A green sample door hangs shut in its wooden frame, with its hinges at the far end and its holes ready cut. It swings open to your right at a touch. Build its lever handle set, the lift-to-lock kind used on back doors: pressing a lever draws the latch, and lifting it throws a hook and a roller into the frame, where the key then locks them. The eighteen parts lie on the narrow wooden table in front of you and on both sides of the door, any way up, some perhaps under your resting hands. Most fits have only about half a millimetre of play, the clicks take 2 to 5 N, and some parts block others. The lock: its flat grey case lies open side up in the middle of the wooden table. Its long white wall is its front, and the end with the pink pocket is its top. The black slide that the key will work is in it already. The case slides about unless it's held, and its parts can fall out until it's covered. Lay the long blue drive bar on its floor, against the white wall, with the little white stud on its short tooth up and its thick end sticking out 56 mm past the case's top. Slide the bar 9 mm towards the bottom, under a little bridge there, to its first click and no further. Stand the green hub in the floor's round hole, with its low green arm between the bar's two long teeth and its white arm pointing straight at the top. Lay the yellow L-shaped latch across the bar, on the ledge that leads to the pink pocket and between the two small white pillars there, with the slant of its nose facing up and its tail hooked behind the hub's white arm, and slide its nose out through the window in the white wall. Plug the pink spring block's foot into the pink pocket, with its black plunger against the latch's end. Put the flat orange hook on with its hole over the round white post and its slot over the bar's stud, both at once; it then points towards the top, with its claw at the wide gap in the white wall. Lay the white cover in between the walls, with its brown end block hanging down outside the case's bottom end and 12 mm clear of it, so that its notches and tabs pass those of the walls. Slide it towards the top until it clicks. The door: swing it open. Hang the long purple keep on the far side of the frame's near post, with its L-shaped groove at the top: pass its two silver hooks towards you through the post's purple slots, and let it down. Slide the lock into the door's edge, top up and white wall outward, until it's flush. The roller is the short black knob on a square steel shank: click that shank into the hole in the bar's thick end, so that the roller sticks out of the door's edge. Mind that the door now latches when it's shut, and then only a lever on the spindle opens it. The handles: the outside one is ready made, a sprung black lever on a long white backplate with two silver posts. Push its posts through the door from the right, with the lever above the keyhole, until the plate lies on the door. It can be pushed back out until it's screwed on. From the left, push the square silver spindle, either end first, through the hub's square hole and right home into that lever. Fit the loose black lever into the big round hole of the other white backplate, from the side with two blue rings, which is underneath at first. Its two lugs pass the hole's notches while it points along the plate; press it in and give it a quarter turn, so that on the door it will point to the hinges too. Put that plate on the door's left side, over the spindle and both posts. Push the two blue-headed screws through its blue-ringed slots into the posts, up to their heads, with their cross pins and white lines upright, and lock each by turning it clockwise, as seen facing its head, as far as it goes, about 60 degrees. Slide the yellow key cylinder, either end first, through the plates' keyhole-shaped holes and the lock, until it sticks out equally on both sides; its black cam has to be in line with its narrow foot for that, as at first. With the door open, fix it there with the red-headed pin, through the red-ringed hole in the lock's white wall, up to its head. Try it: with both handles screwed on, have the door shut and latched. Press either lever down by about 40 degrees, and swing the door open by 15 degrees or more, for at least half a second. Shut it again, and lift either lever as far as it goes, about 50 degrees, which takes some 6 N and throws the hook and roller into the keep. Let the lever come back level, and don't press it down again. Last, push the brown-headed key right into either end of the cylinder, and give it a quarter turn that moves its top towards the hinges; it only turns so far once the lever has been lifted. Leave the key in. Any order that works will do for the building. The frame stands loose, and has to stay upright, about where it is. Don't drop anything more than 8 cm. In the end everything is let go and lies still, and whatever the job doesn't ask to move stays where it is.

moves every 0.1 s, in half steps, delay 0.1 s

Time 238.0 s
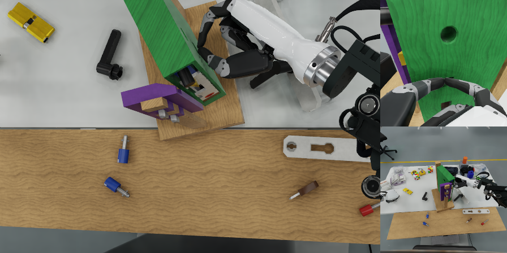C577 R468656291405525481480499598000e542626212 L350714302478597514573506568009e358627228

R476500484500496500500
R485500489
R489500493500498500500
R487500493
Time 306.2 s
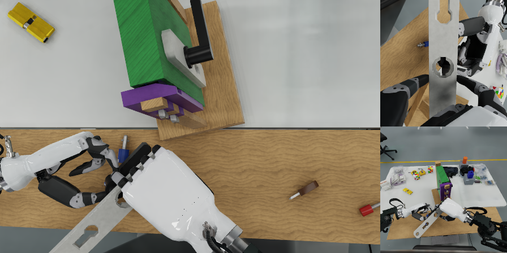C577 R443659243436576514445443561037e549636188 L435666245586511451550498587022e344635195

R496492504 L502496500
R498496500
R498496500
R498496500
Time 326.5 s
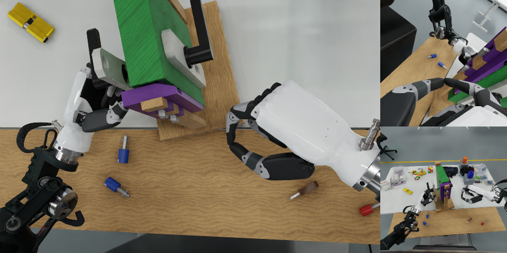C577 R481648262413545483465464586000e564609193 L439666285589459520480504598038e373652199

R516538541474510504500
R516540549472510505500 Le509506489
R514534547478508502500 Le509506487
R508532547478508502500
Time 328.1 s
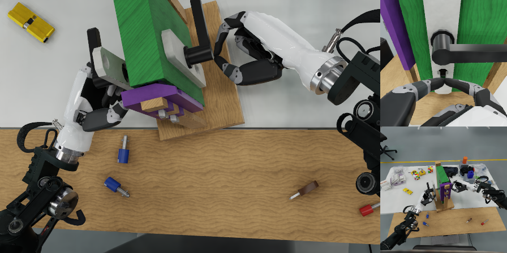C577 R471668291407533483482500598000e540625214 L439666286589459520480505598038e375653197

R482498496
R486498495
R486498495
R486498495
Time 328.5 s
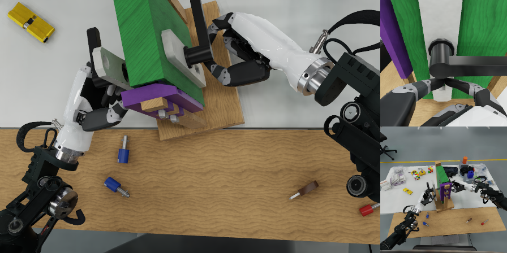C577 R467667291407533483482499598000e540625214 L439666286589459520480504598038e375653197

R488498495
R488500495
R488500495
R489500495
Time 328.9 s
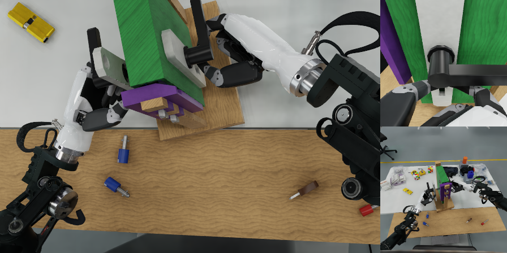C577 R465667291407533483482499598000e539625214 L439666286589459520480504598038e375654197

R496500496
hold
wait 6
L500500500500498502490
L502500500
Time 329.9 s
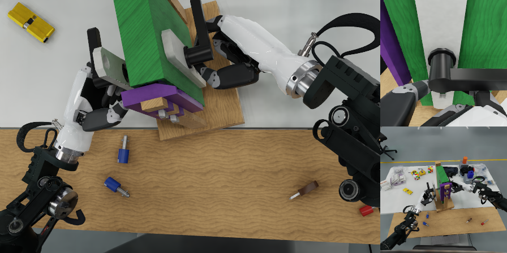C577 R464667290407533483482499598000e539625214 L439666286589460520480504598038e375654197

L504498500
L504498500
L506498501
L506500501
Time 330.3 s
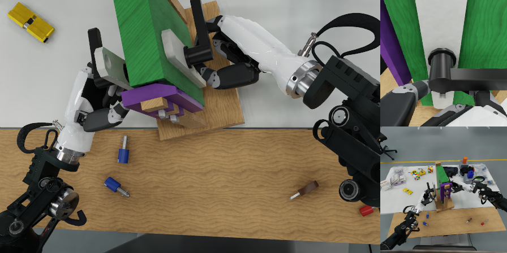C577 R464667290407533483482499598000e539625214 L439666286589459521479504598038e375654197

L506500501
L506500499
L508498499
L508498501
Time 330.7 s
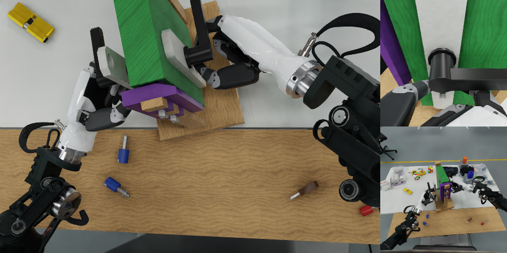C577 R464667290407533483482499598000e539625214 L440666286589459521479504598038e376654197

L506498501
L506500501
L506502501
L508500501
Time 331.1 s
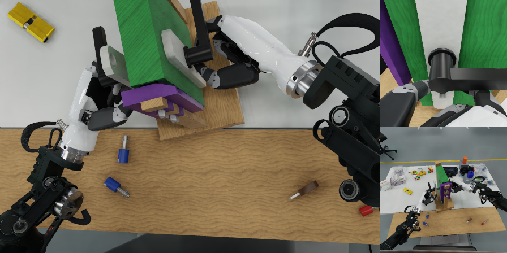C577 R464667290407533483482499598000e539625214 L441666286589459521479504598038e377654198

L508500501
L508500501
L510500501
L512500503
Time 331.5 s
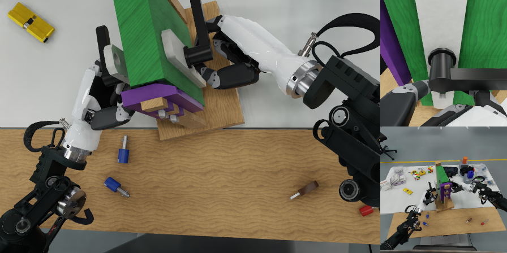C577 R464667290407533483482499598000e539625214 L443666286589459521479504598038e378654198

L514500503
L514500503
L510500501
L508500501
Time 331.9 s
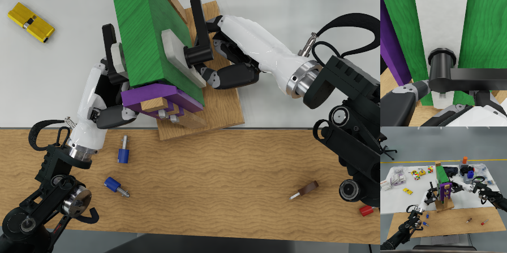C577 R464667290407533483482499598000e539625214 L445666287589459521479504598038e379654199

L508502501
L508500501
L506500501
L506500501
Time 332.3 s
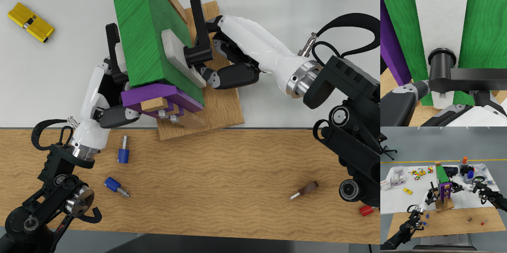C577 R464667290407533483482499598000e539625214 L446666287589459521479504598038e380654199

L506500499
L506498499
L506498499
L506498501
